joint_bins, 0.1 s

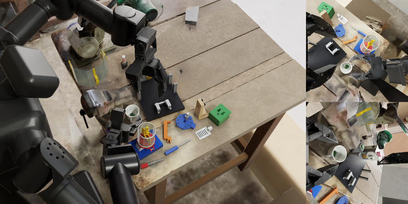R joints -45 -59 86 -133 -59 15 -33, 365 6 46, 61 61 -50, 70 -71 0, 68. L joints -99 29 -95 -96 15 13 -76, 451 -12 172, -6 -23 -97, -61 78 -15, 84. Camera 103 -640 1211, 27 47 -84, 87 -49 0

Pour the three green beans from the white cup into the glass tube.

128 131 128 131 128 130 127 169 128 128 128 128 128 128 128 209
